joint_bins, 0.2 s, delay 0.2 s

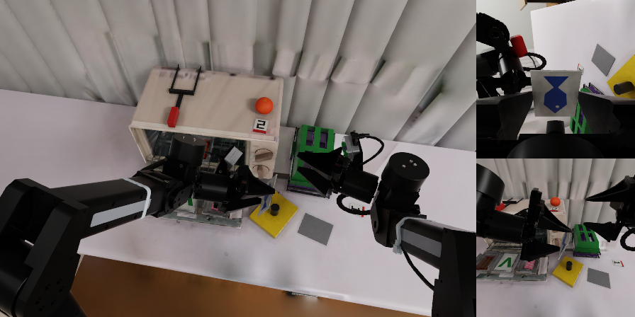R joints -2 107 48 49 -71 68, 401 -87 235, 34 94 -8, -15 14 98, 71. L joints -20 102 52 10 58 -46, 338 -13 194, 12 -93 -34, 3 34 -94, 59. Camera 47 -2 793, 53 8 -84, 14 -99 0

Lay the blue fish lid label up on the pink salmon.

133 128 141 87 148 86 217 127 127 141 92 102 150 164
